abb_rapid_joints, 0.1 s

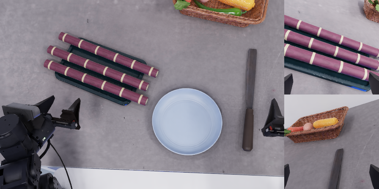R joints 1 1 3 -12 -5 19, 236 -281 152, 97 10 -20, 3 -94 -33, 86. L joints 18 28 10 -9 35 -2, 243 281 127, 86 -31 -40, -19 -93 30, 82. Camera -13 11 852, 36 9 -93, 5 -100 -7
T_ROB_R: MoveAbsJ [0.7,0.7,3.2,-12.0,-4.8,19.1], vmax, fine, tool0;
T_ROB_R: g_MoveTo 86.2;
T_ROB_L: MoveAbsJ [17.6,28.3,9.6,-9.4,35.1,-1.6], vmax, fine, tool0;
T_ROB_L: g_MoveTo 82.3;

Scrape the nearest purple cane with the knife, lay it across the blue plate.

T_ROB_R: MoveAbsJ [5.8,2.2,3.5,-12.7,0.8,18.6], vmax, fine, tool0;
T_ROB_R: g_MoveTo 80.8;
T_ROB_L: MoveAbsJ [18.3,39.0,14.7,-10.1,39.2,12.9], vmax, fine, tool0;
T_ROB_L: g_MoveTo 79.6;
